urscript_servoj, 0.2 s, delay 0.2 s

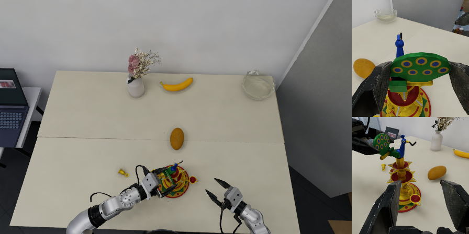R joints 36 -95 -17 -25 83 -20 31, 260 -153 201, 64 75 -17, 76 -65 0, 45. L joints -49 65 -33 -36 -81 30 5, 287 1 204, 53 -81 -25, -83 -55 1, 64. Camera 72 -42 1107, 46 3 -89, 3 -100 -2
servoj([0.6239, -1.6659, -0.2892, -0.4366, 1.4515, -0.3442, 0.5409]) # right
rq_move(114) # right
servoj([-0.8584, 1.1310, -0.5692, -0.6257, -1.4081, 0.5239, 0.0947]) # left
rq_move(56) # left

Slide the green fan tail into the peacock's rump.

servoj([-0.8573, 1.1357, -0.5680, -0.6247, -1.4036, 0.5225, 0.1012]) # left
rq_move(182) # left
